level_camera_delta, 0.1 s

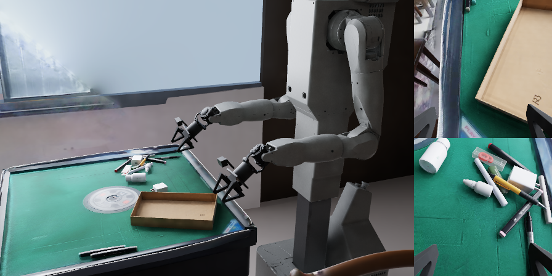R -145 769 2006, -74 65 -17, -34 -15 93, 89. L 48 755 1464, -72 62 -31, -31 12 94, 89. Base. Camera 882, 0 34 94, 100 0 0

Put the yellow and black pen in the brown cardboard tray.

L500500500500500500499 B508505500
